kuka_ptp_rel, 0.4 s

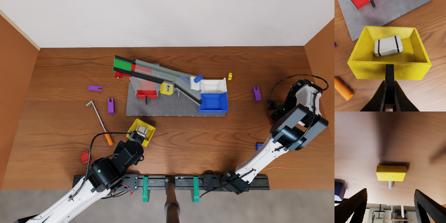R joints -39 137 109 -81 23 -49, 257 -544 46, -48 -13 -87, 24 -97 1, 58. L joints -48 37 30 -52 -21 -12, 164 155 134, 59 -12 -80, -44 -88 -19, 10. Camera 49 9 891, 32 1 -95, 0 -100 -1

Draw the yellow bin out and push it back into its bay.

R: GRIP(59.2)
L: PTP_REL {A1 27.63, A2 7.06, A3 8.07, A4 -11.10, A5 19.33, A6 32.38}
L: GRIP(0.0)
